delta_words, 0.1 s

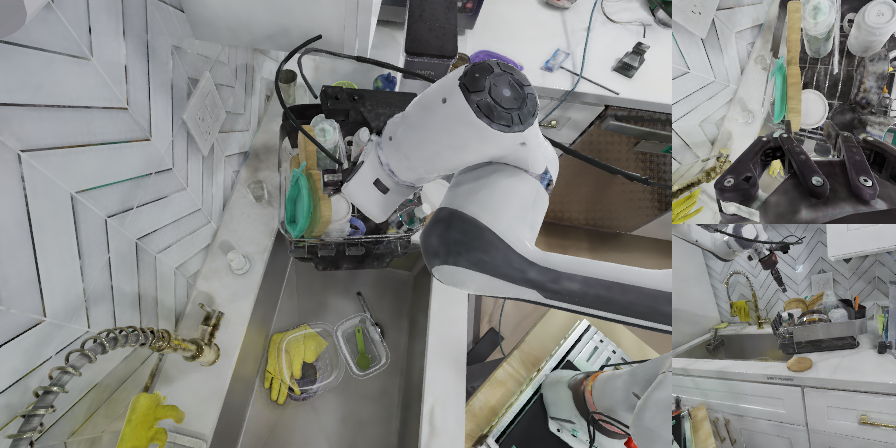R 14 495 320, -36 88 30, 93 30 23, 45. Camera 765, 0 89 45, 100 0 0

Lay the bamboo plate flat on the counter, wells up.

R left 7 down 3 tipnear 1 ccw 1 open 1
